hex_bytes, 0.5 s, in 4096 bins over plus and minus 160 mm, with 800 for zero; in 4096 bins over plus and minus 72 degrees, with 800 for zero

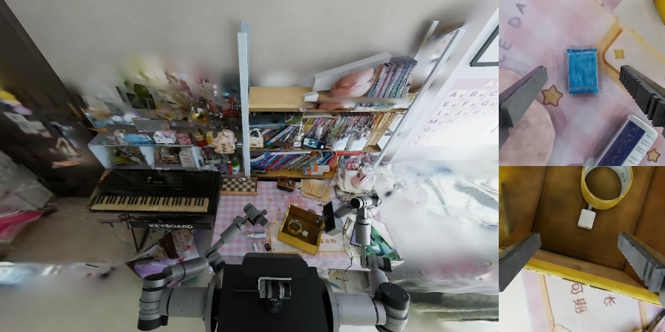R 370 1055 525, -35 93 9, 16 -3 99, 66. L 75 1150 623, 32 91 27, 64 0 -77, 61. Camera 1203, -1 72 70, 100 2 0

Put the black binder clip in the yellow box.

80080080080080080048F6C263230F6F78579FA55D
